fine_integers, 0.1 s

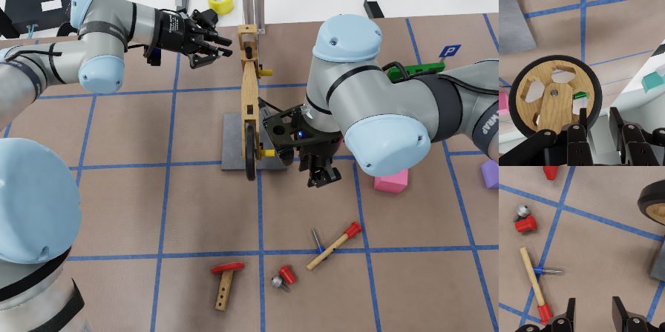R 431 -105 187, -15 6 -99, 93 34 -12, 36. L 755 62 202, 15 -83 -54, 97 1 24, 25. Camera 179 -17 801, 41 4 -91, -2 -100 -6
43134,-10485,18723,-17235,-24351,558,3609,75520,6190,20208,16534,14675,-6334,2460

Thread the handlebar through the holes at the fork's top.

34630,-5898,11998,-16881,-27347,2389,3651,75519,6188,20208,16526,14682,-6326,2414
